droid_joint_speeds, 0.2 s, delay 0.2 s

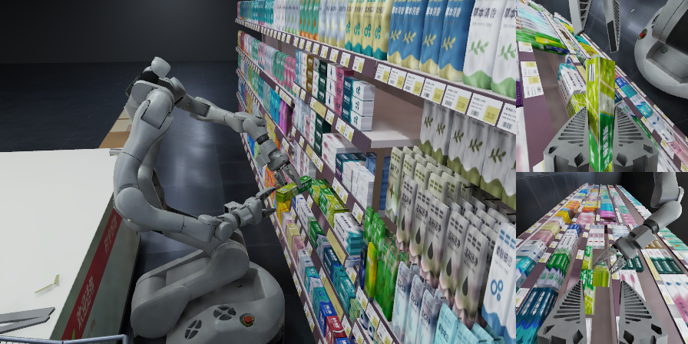R joints -104 -31 -2 -107 -77 30 -24, 278 -70 674, 73 69 0, 0 0 100, 85. L joints 33 62 58 -125 28 10 -48, 390 33 671, 46 -48 -75, -51 54 -67, 59. Camera -47 -1754 1419, 14 93 -34, 99 -15 0

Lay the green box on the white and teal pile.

[0.29, 0.14, -0.18, 0.16, 0.02, -0.01, 0.13, 0.33, 0.00, 0.00, 0.00, 0.00, 0.00, 0.00, 0.00, 0.56]
